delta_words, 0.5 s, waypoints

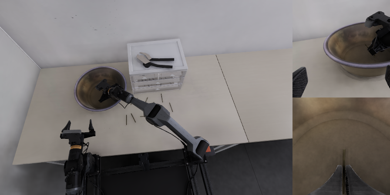R -296 937 523, -55 73 40, 61 2 79, 3. L -363 797 266, -14 20 97, 98 15 11, 99. Camera 988, -2 89 46, 100 2 0

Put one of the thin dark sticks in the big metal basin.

R right 2 down 1 near 1 tipright 1 open 21 L right 0
